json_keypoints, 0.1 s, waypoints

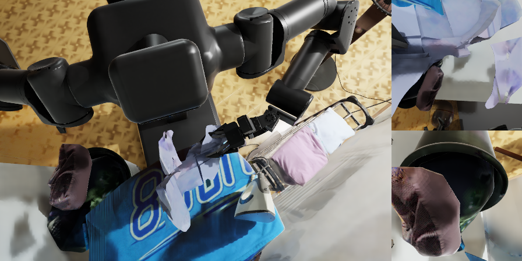R -110 -496 -151, 80 -18 -58, 56 -13 82, 103. L 185 73 179, 10 -95 -29, -99 -9 -5, 41. Camera 270 11 938, -20 6 -98, 27 96 0
{"right": {"points": [-205.5, -473.9, -81.2, -144.6, -487.7, -200.6, -75.6, -503.7, -100.7]}, "left": {"points": [173.0, 186.7, 214.5, 154.8, 69.9, 177.7, 215.6, 75.4, 181.0]}}

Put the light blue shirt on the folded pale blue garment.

{"right": {"points": [-206.7, -474.7, -81.8, -144.8, -487.4, -201.0, -76.4, -504.5, -100.0]}, "left": {"points": [158.8, 214.4, 212.3, 161.2, 99.4, 176.6, 181.1, 101.3, 177.5]}}
